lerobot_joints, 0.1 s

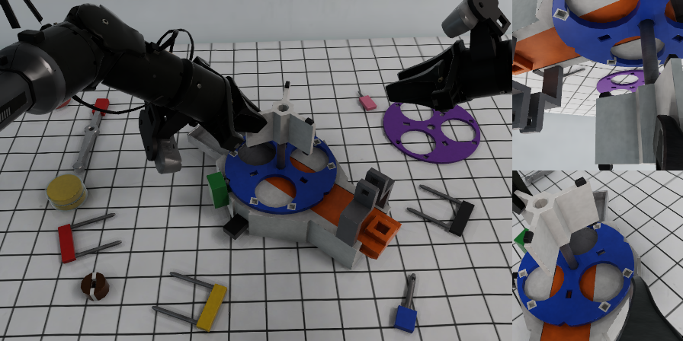R joints -1 108 -83 64 55 -82, 462 -129 202, 38 76 -53, 81 -55 -20, 36. L joints -14 112 -91 -50 55 -97, 437 55 169, 24 -67 -71, 95 33 1, 6. Camera 17 48 581, 64 1 -77, -1 -100 -2
{"right_j1.pos": -0.7, "right_j2.pos": 107.7, "right_j3.pos": -82.7, "right_j4.pos": 64.0, "right_j5.pos": 55.3, "right_j6.pos": -82.2, "right_grip.pos": 36, "left_j1.pos": -14.3, "left_j2.pos": 112.5, "left_j3.pos": -90.7, "left_j4.pos": -50.2, "left_j5.pos": 55.3, "left_j6.pos": -97.1, "left_grip.pos": 6}

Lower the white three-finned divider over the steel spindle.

{"right_j1.pos": -0.7, "right_j2.pos": 107.7, "right_j3.pos": -82.7, "right_j4.pos": 64.0, "right_j5.pos": 55.3, "right_j6.pos": -82.2, "right_grip.pos": 36, "left_j1.pos": -14.5, "left_j2.pos": 113.6, "left_j3.pos": -90.9, "left_j4.pos": -50.3, "left_j5.pos": 55.0, "left_j6.pos": -97.0, "left_grip.pos": 0}
